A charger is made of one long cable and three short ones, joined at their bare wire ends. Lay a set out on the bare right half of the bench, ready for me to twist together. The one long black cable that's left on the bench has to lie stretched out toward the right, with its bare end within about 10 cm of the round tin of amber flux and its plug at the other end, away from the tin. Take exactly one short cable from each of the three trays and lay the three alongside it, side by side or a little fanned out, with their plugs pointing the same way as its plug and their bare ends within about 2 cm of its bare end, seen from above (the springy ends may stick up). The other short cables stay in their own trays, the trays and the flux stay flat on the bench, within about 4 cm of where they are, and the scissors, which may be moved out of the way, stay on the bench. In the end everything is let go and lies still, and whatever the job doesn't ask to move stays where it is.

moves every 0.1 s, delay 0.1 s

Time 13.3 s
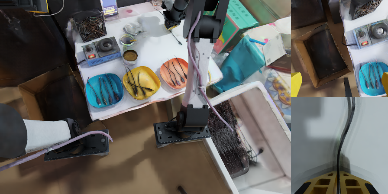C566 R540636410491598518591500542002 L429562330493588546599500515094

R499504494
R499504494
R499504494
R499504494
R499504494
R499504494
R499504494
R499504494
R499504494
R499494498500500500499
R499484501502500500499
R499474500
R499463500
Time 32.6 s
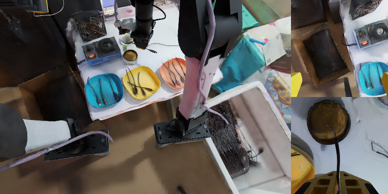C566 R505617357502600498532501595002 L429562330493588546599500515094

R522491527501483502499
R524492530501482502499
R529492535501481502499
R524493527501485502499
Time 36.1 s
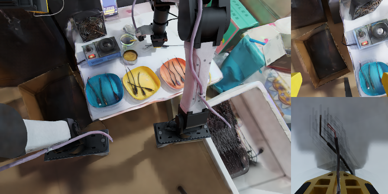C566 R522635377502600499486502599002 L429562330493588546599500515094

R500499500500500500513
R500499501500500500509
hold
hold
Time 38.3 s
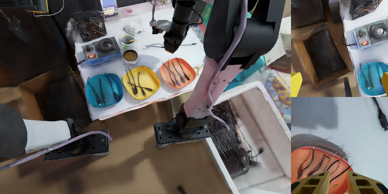C566 R537617355501600495552503586020 L429562330493588546599500515094

R517495475503529500500
R515501477503529500500
R513505480503526499500
R509506485503521499500
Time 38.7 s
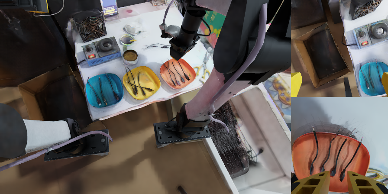C566 R543618346501600496573502568020 L429562330493588546599500515094

R505507492502516500500
R503508496503512500500
R502508498502509500500
R501507497502508499500
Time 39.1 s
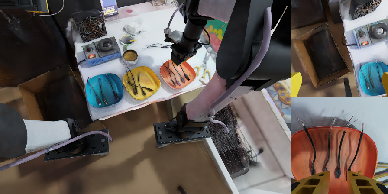C566 R544622343501600496582502557020 L429562330493588546599500515094

R501505499502507499500
R502506498502506499500
R502506499502506499500
R502506498501506499500
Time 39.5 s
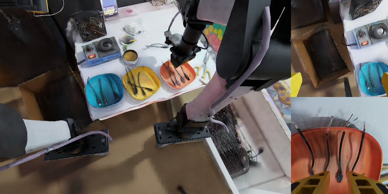C566 R544624343501600497585501553020 L429562330493588546599500515094

R502503499501505499500
R502501499501504499500
R501500500501503499500
hold
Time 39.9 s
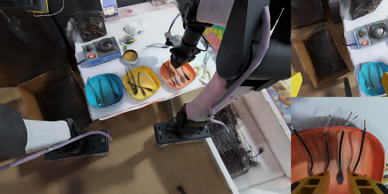C566 R545625342500600497586501551020 L429562330493588546599500515094

hold
R501507500
R501515500
R501518498
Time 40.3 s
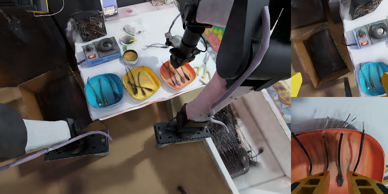C566 R545627343500600498587500550020 L429562330493588546599500515094

R501518497
R501517497
R501512497
R501510497
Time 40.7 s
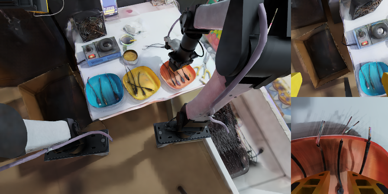C566 R545632343500600499587500550020 L429562330493588546599500515094

R501510498
R502512498
R501513498
R501513497
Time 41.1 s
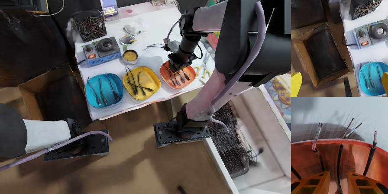C566 R545634343500600499587500550020 L429562330493588546599500515094

R502509497
R502506497
R501504498
R501504498
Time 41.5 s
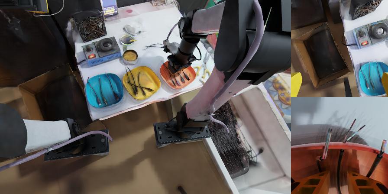C566 R545636343500600499587500550020 L429562330493588546599500515094

R501504498
R502504498
R501504498
R501504498
R501504498499500500480
R501504498499500500480
R500504496498500500495
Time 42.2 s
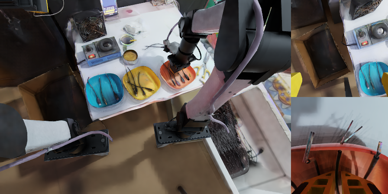C566 R545636343501600500587499549004 L429562330493588546599500515094

R500504496
R500504496
R500504496
R500504496
R500504496
R500504496
R500504496
R500504496
R500504496
R500504496
R500504496
R500496501500500500499
R500488506502500500499
R500469506502499500499
R500451506503498500499
R499443513506490500499
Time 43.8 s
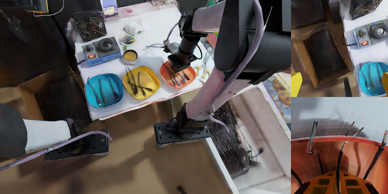C566 R545633341501600495587502549002 L429562330493588546599500515094

R498443518509481500499
R492452523508474501499
R486460525507471501499
R480471531506469501499
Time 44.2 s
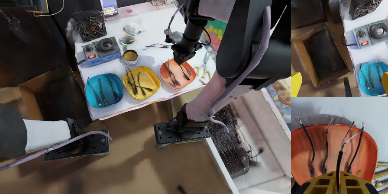C566 R545620344501600496580502560002 L429562330493588546599500515094

R474483532504468500499
R472491531502468500499
R472491530501468500499
R473490531502468501499
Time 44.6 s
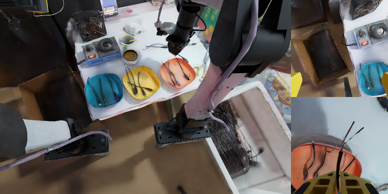C566 R538617353501600497560502580002 L429562330493588546599500515094

R473490531502468501499
R472490531503467501499
R471490532503467501499
R472496530503467501499
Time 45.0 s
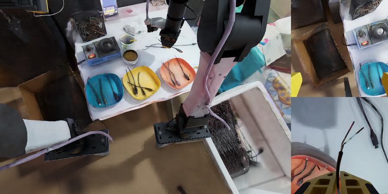C566 R531618363502600496535503594002 L429562330493588546599500515094

R475503528503467501499
R481513519502467501499
R486517513503469501499
R489511509503475501499
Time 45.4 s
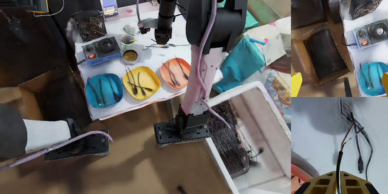C566 R525623370502600496507504600002 L429562330493588546599500515094

R492510502501482501499
R493512500501487500499
R493512499501490500499
R493510498500492500499
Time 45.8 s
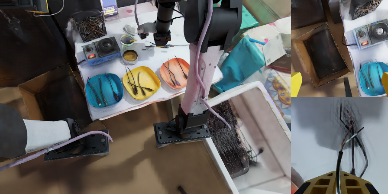C566 R525628372501600498493502600002 L429562330493588546599500515094

R493507499501493500499
R493505500501494500499
R493504500501494500499
R493505500501494500499
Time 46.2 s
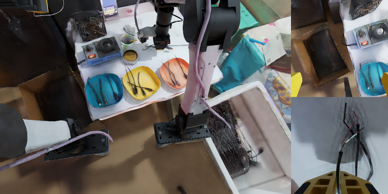C566 R525633372501600497491503600002 L429562330493588546599500515094

R493505500501494500499
R493502499501494500499
R493499500501495500499
R493497501501495500499
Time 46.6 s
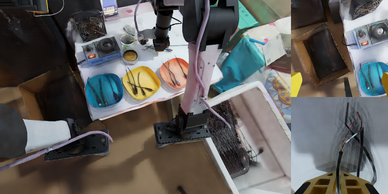C566 R525635371501600497489503599002 L429562330493588546599500515094

R493496501501495500499
R493496501501495500499
R492495502502495500499
R494495502502496500499
R497495502
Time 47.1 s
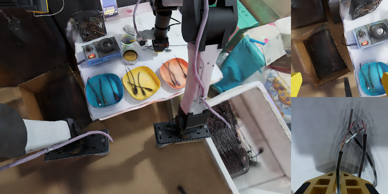C566 R523636371502600497487503599002 L429562330493588546599500515094

R499495503
R500495503
R499495503
R499496503
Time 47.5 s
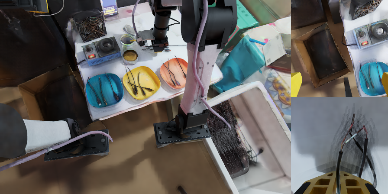C566 R523635371502600497485503599002 L429562330493588546599500515094

R499496503
R499496503
R499496503
R499496502
R500496502
R500496502
R500496502
R500496502
R500497501
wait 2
